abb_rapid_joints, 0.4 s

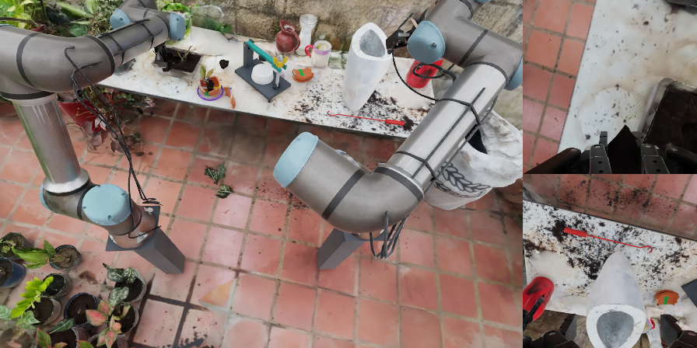R joints 45 -128 110 -96 -71 -42, 370 -475 391, 49 -4 -87, 0 100 -4, 88. L joints 71 -68 88 -110 -90 67, 638 332 126, 1 0 -100, 100 6 1, 28. Camera -355 -7 947, 49 -4 -87, -4 -100 2
T_ROB_R: MoveAbsJ [44.6,-127.7,110.1,-95.6,-71.1,-42.3], vmax, fine, tool0;
T_ROB_R: g_MoveTo 87.6;
T_ROB_L: MoveAbsJ [71.2,-67.9,87.7,-110.0,-90.1,67.4], vmax, fine, tool0;
T_ROB_L: g_MoveTo 28.3;

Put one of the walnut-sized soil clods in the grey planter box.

T_ROB_L: MoveAbsJ [73.9,-53.6,67.6,-103.9,-89.8,63.9], vmax, fine, tool0;
T_ROB_L: g_MoveTo 0.0;
